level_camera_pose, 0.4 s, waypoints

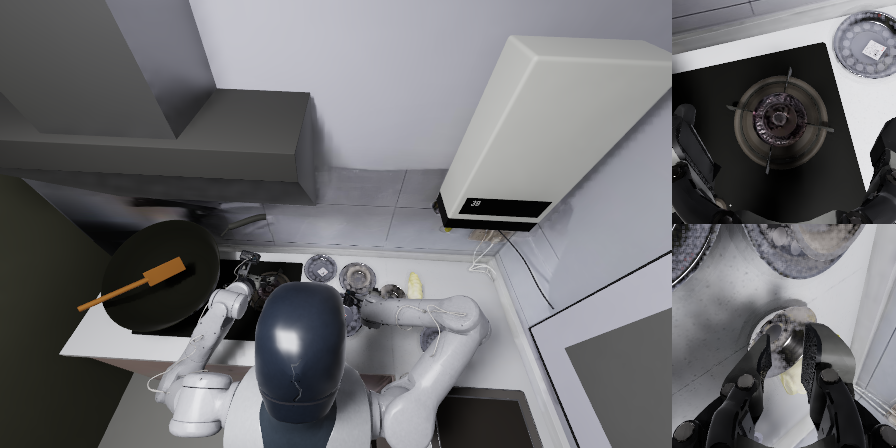R 191 1097 491, 15 79 59, 19 -61 77, 23. L -282 944 518, 16 60 78, 98 3 -22, 121. Camera 1205, 2 77 64, 100 -2 0
R548774373515579559519439577023 L430736379516560578598503478121

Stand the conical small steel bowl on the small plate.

R560781360533579552542438567024
